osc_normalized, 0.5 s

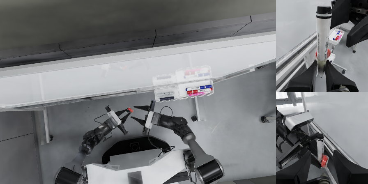R 279 -37 77, 40 87 -28, 91 -42 -3, 42. L 286 -2 10, 43 -81 -39, -88 -47 1, 14. Camera 301 -40 1339, 6 -2 -100, -14 -99 1

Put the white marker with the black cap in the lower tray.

[0.045, 0.096, -0.024, 0.005, 0.018, 0.040, 0.15, 0.000, 0.000, 0.000, 0.000, 0.000, 0.000, 1.00]
